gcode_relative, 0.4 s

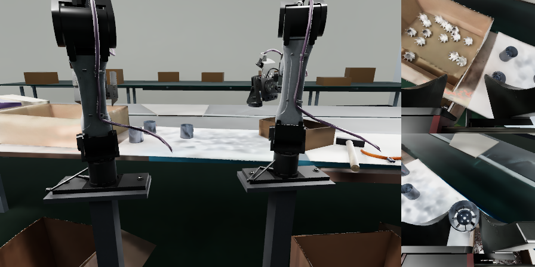R 390 -265 154, 88 43 -22, 45 -89 8, 54. L 329 320 160, 88 17 -45, 20 -98 0, 83. Camera -565 52 286, 96 -10 -27, -11 -99 0

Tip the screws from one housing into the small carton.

T1 G91 G1 X41.3 Y73.6 Z-55.9 A-0.3 B0.4 C0.3 S42.8
T2 G91 G1 X0.0 Y0.0 Z0.0 A0.0 B0.0 C0.0 S83.7
